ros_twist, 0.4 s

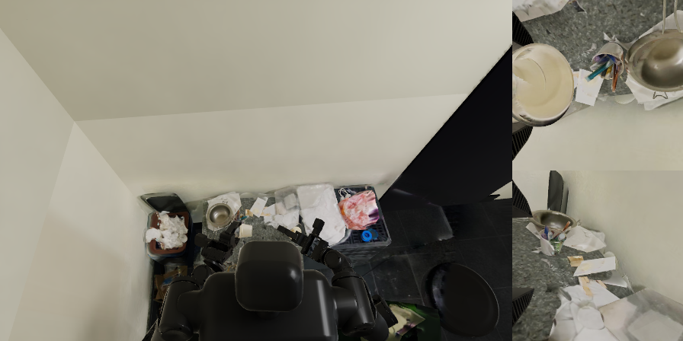R 404 -113 145, 60 65 -47, -2 -57 -82, 71. L 383 97 207, 66 -40 -64, 65 -13 75, 69. Camera -82 38 1495, 52 -2 -85, -3 -100 1

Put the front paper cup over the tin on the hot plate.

right_twist: {linear: {x: -0.025, y: 0.098, z: 0.054}, angular: {x: 0.71, y: 0.06, z: -0.07}}
right_gripper: {position: 0.072}
left_twist: {linear: {x: 0.000, y: 0.000, z: 0.000}, angular: {x: 0.00, y: 0.00, z: 0.00}}
left_gripper: {position: 0.062}
